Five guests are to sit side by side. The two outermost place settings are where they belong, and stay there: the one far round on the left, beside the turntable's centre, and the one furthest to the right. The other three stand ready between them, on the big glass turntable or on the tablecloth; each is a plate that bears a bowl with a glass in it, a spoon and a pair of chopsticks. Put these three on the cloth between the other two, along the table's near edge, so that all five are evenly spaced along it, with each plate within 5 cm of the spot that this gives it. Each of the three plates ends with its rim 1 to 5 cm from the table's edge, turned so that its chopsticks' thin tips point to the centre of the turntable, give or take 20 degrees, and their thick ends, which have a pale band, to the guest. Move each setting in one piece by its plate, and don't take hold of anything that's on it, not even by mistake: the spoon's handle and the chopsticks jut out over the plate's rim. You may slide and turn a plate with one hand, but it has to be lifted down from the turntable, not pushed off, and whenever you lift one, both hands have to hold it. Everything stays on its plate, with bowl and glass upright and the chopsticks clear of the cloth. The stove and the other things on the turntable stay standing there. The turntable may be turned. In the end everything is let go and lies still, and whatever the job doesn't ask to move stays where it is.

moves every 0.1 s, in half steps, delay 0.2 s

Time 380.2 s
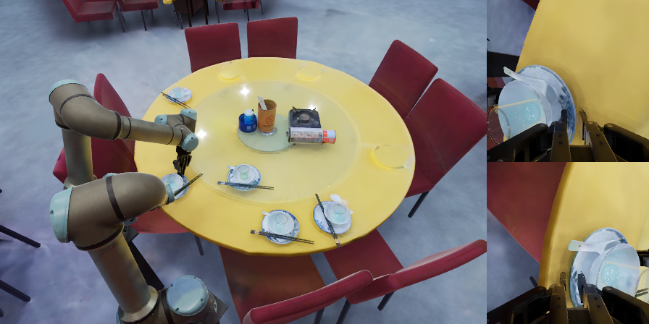C550 R395778436531587539553450568019 L414778467480587454536550579020

R486450479 L514452524
R496436476 L524440521501498498500
R506432479 L532436518
R527422478 L549428508501494498500
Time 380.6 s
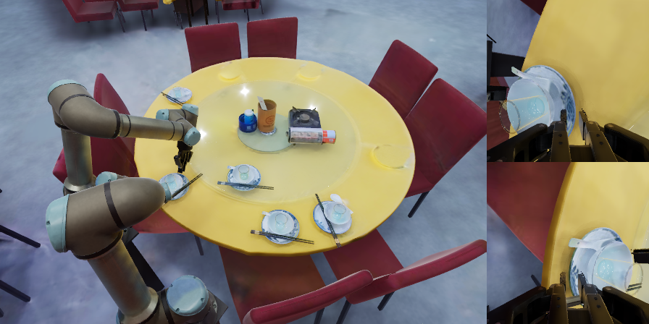C550 R394772433531587539553450568019 L416771470479586454535551579020

R543418478 L562420503500492500500
R565412475500506500500 L580412492500490500500
R575412475500510500500 L591410488500490500500
R589416474500516500500 L604414480501490498500
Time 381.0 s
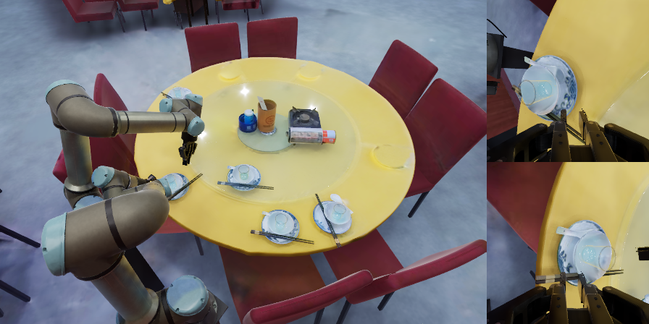C550 R399758429531586539553450568019 L424758472481586453533550580020

R598424473500520500500 L607422477500490500500
R576450478500518500500 L580450479500492500500
R550472486500512500500 L551470487
R529488492501506498500 L529486492500496500500
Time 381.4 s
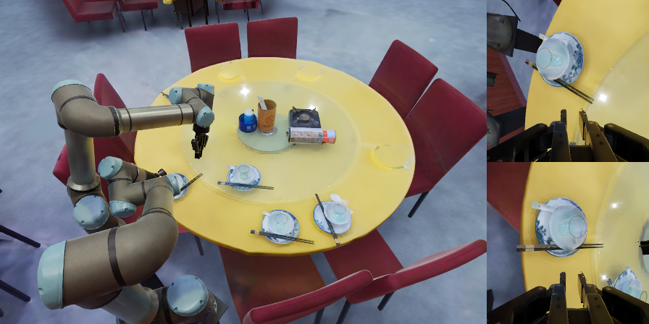C550 R414744424535587536560450563019 L442744468484587452528550582020

R529486492501506498500 L532484492
R529486492500508500500 L530486491
R529486492500508500500 L530486491500498500500
R531488494500508500500 L531486494500496500500
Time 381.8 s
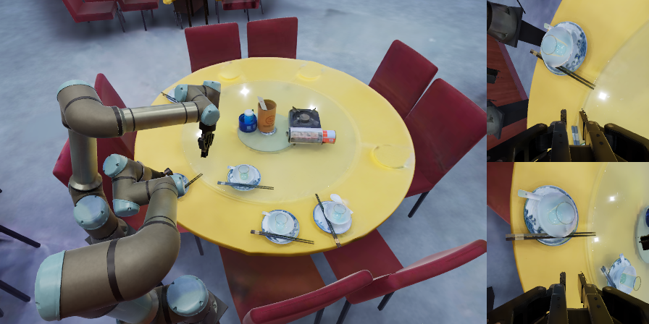C550 R420741422537586535563449559019 L449740466485586452526550582020

R528486494500506500500 L531486494
R529490492500506500500 L530488491500496500500
R530490491500506500500 L531490489
R530494491500508500500 L531492489
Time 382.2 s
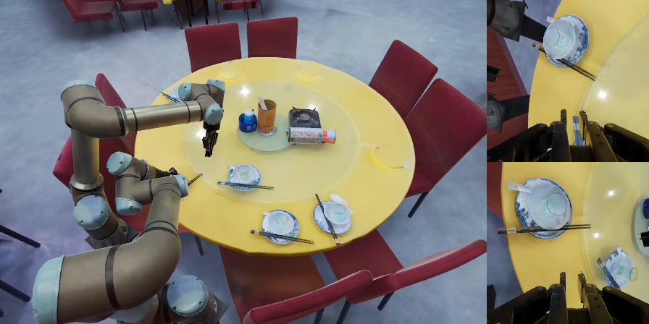C550 R426738421539586533565449557019 L454738465486586452525550583020

R530492491500508500500 L533490493500496500500
R530494491500508500500 L532490492
R531492489500508500500 L532490492
R532492492500508500500 L531492489500498500500
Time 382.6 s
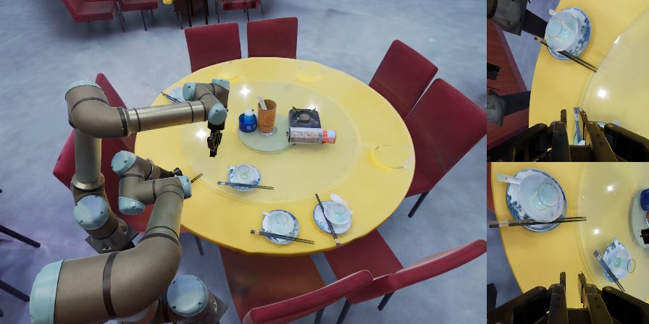C550 R431737420540586531568449554019 L459736463486586452523550583020

R530494491500506500500 L531492489
R530496491500506500500 L533494490500496500500
R531498489500506500500 L533496490
R531498489502508501500 L533496490
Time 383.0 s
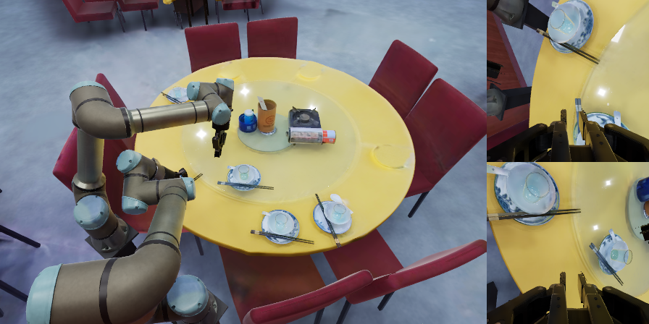C550 R436736418541586529570449551019 L465734462487587452522550584020

R531500489502508501500 L533496490500498500500
R530500491500508500500 L533496490
R532500492500508500500 L533498490500496500500
R530500491500508500500 L533498490
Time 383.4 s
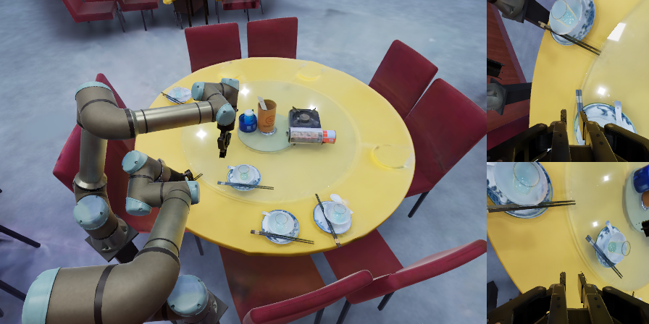C550 R442736416542586528572449547019 L471734460488587451521550584020

R531498489500508500500 L533498490500496500500
R530500491499506502500 L533498490
R531502489499506502500 L533500490500496500500
R531506489500506500500 L534502489
